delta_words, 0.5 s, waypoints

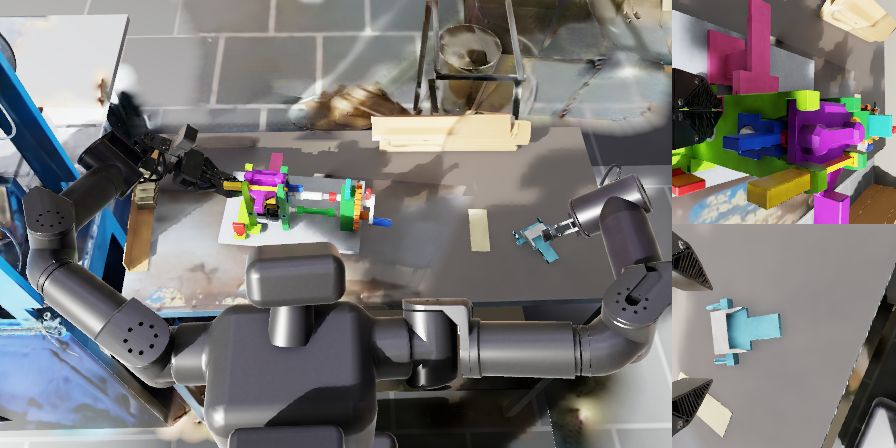R 513 1167 692, -17 93 32, -92 -4 -38, 76. L -240 1181 817, 82 57 -8, -9 0 -100, 0. Camera 1276, 0 85 52, 100 0 0

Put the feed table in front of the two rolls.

R right 2 down 35 away 7 tipaway 2 ccw 5 tipright 2 open 1 L right 0
